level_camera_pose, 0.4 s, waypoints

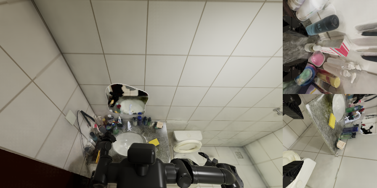R 523 1185 278, -59 45 67, 75 0 67, 105. L -422 1214 511, -60 67 44, 58 0 81, 60. Camera 1309, 1 73 68, 100 -1 0
R631796320441545567575500567105 L394804378440567544558500581060

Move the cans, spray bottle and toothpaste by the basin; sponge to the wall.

R634796318443545569577500564105 L395804378440567544558500581060
